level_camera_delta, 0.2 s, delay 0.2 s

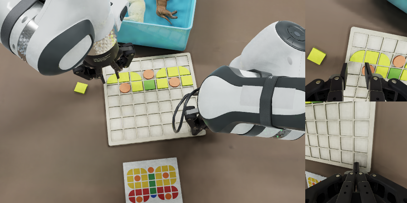R 94 841 364, -37 93 -4, 92 37 13, 0. L -97 817 486, 7 99 8, 95 -9 31, 31. Camera 860, 0 89 46, 100 0 0

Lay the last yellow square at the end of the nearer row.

R504509489499500500500 L433507485523561509523
